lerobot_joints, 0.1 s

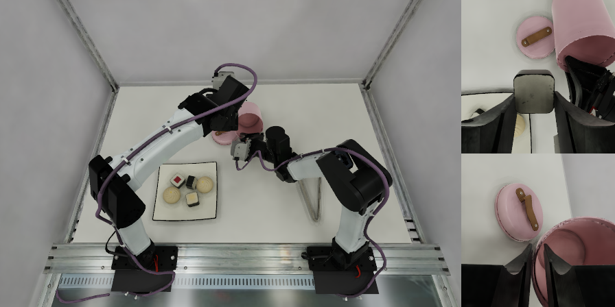R joints 33 110 47 46 -21 -63, 398 -5 89, 56 79 -26, 59 -15 80, 11. L joints -43 103 102 -53 -29 -32, 364 57 224, 69 1 -72, -1 -100 -2, 39. Camera -104 12 846, 50 3 -87, 1 -100 -3
{"right_j1.pos": 33.3, "right_j2.pos": 109.8, "right_j3.pos": 46.8, "right_j4.pos": 45.9, "right_j5.pos": -21.0, "right_j6.pos": -62.8, "right_grip.pos": 12, "left_j1.pos": -42.7, "left_j2.pos": 103.0, "left_j3.pos": 101.7, "left_j4.pos": -53.1, "left_j5.pos": -29.1, "left_j6.pos": -31.8, "left_grip.pos": 45}

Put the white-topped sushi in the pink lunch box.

{"right_j1.pos": 32.6, "right_j2.pos": 111.0, "right_j3.pos": 47.4, "right_j4.pos": 51.2, "right_j5.pos": -25.4, "right_j6.pos": -64.8, "right_grip.pos": 0, "left_j1.pos": -45.1, "left_j2.pos": 108.3, "left_j3.pos": 105.2, "left_j4.pos": -50.4, "left_j5.pos": -33.8, "left_j6.pos": -35.6, "left_grip.pos": 23}
